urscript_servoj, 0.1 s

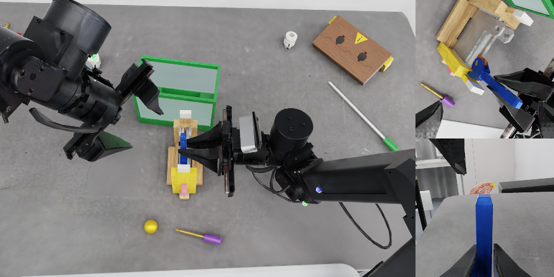R joints 29 99 34 63 -59 0, 263 3 161, 5 100 -1, 100 -5 -8, 10. L joints -31 87 91 -69 20 -70, 264 69 236, 14 -49 -86, 52 -70 49, 70. Camera 1 4 704, 46 -7 -89, -4 -100 5
servoj([0.5068, 1.7218, 0.5862, 1.1031, -1.0261, -0.0066]) # right
rq_move(233) # right
servoj([-0.5387, 1.5221, 1.5900, -1.1956, 0.3481, -1.2258]) # left
rq_move(99) # left

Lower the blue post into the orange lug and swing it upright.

servoj([0.5170, 1.7062, 0.5663, 1.1023, -1.0058, -0.0998]) # right
rq_move(255) # right
rq_move(98) # left
